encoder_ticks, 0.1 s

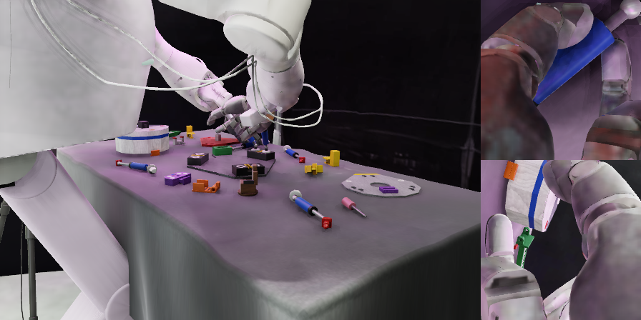R joints 71 -42 -2 87 -55 23 2, 363 -1 115, -63 62 -47, -76 -37 53, 34, tips -52 -75 197, -49 -117 196, -27 -78 95, -8 -80 90, 11 -87 79. L joints 83 -14 -51 26 -126 -43 8, 641 194 11, 60 15 -78, 40 -91 14, 14, tips -46 84 190, -47 108 191, -30 81 94, -8 84 90, 10 90 79. Camera -225 -891 267, 58 78 -22, 80 -60 0
2861,1568,2022,3039,1417,2309,2073,34,-52,-75,197,-49,-117,196,-27,-78,95,-8,-80,90,11,-87,79,2992,1884,1462,2348,609,1555,2144,14,-46,84,190,-47,108,191,-30,81,94,-8,84,90,10,90,79

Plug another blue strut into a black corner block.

2862,1568,2022,3039,1417,2309,2073,38,-52,-75,197,-49,-117,196,-27,-78,95,-8,-80,90,11,-87,79,2992,1883,1465,2348,625,1558,2144,0,-46,84,190,-47,109,192,-30,81,94,-8,84,90,10,90,79
